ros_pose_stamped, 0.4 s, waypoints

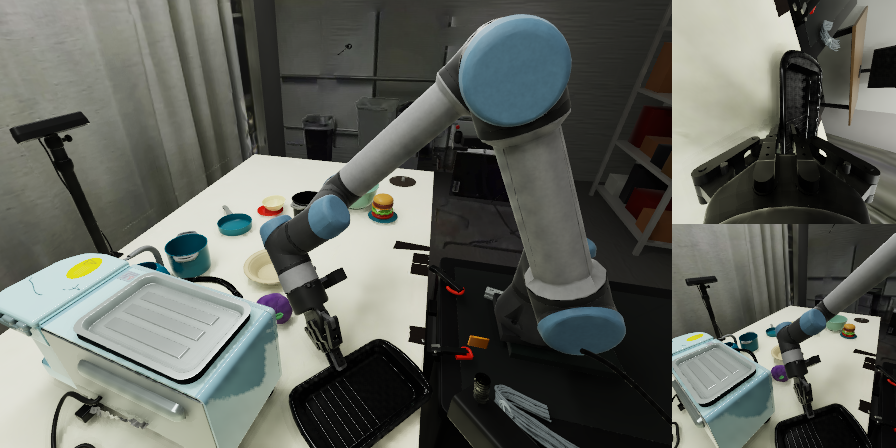R 403 234 39, -57 48 -67, -51 43 74, 16. Camera 298 660 608, 21 -83 -51, -97 -24 0
pose: {position: {x: 0.4033, y: 0.2335, z: 0.0395}, orientation: {x: 0.385, y: -0.829, z: -0.368, w: 0.172}}
gripper: {position: 0.0159}

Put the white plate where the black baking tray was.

pose: {position: {x: 0.4467, y: 0.1868, z: 0.1429}, orientation: {x: 0.385, y: -0.829, z: -0.368, w: 0.173}}
gripper: {position: 0.0267}
